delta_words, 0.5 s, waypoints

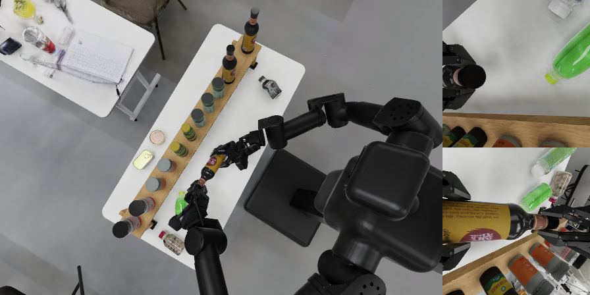R -20 1014 86, -80 49 -35, -58 -52 62, 62. L -89 950 -29, 2 88 47, -72 -31 62, 30. Camera 1124, 0 99 14, 100 0 0

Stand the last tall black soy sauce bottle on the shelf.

R right 11 up 59 away 5 tipnear 16 cw 17 tipleft 23 close 25 L right 20 up 114 away 52 tipnear 15 cw 17 tipleft 23 close 24
